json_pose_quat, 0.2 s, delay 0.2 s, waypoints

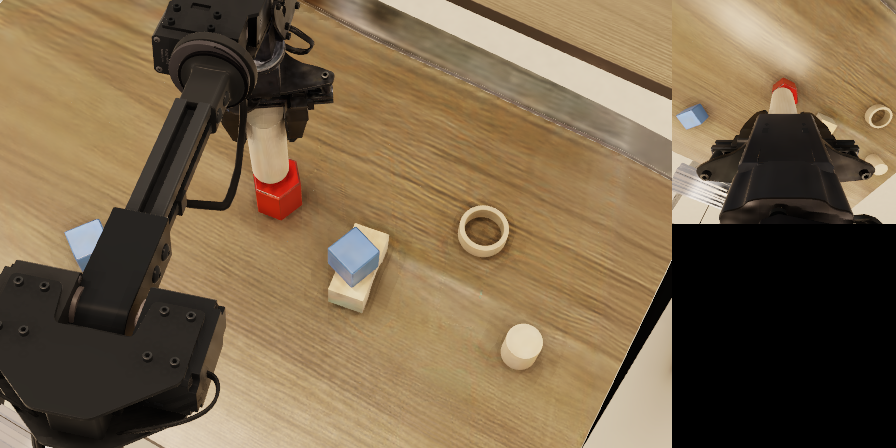R 340 103 132, 1 -2 -100, 54 -84 2, 30. Camera 12 -138 848, 36 20 -91, 48 -87 0
{"arm": {"position": [0.340, 0.103, 0.132], "rotation": [0.010, 0.959, 0.283, 0.002], "gripper": 0.030}}

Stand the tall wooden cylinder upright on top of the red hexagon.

{"arm": {"position": [0.341, 0.098, 0.122], "rotation": [0.010, 0.960, 0.281, -0.003], "gripper": 0.000}}
